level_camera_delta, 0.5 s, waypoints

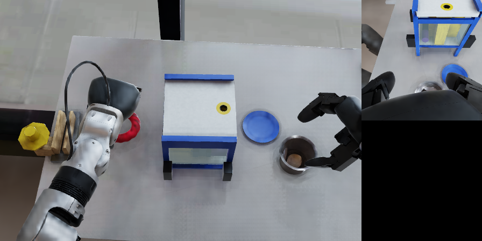R 201 640 322, -75 66 -1, 0 1 100, 69, tips -20 43 130, -22 123 124, -50 42 52. L -113 723 393, -14 99 4, 42 2 91, 72, tips 1 33 123, 4 119 126, 41 35 57. Camera 773, -1 87 49, 100 1 0

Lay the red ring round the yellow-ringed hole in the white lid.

R500500500500500500506t500501500i500499500 L529382496501515499482i500500500
